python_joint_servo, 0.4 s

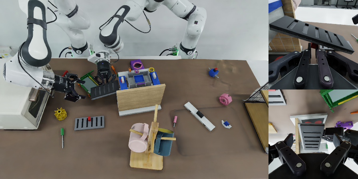R joints -13 10 8 -116 46 101 60, 519 -268 162, -19 74 -64, -98 -17 10, 87. L joints 60 -62 -115 -97 33 142 -110, 487 -166 118, 94 15 -30, 16 -99 1, 12. Camera 1031 -35 884, -58 3 -81, 1 100 2
right.servo_j([-0.233, 0.170, 0.144, -2.021, 0.808, 1.764, 1.042])
right.gripper.move(0.087)
left.servo_j([1.040, -1.076, -2.011, -1.701, 0.574, 2.486, -1.926])
left.gripper.move(0.012)

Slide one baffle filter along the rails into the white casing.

right.servo_j([-0.211, 0.179, 0.156, -2.050, 0.829, 1.824, 1.058])
right.gripper.move(0.088)
left.servo_j([1.041, -1.077, -2.011, -1.698, 0.574, 2.485, -1.926])
left.gripper.move(0.000)
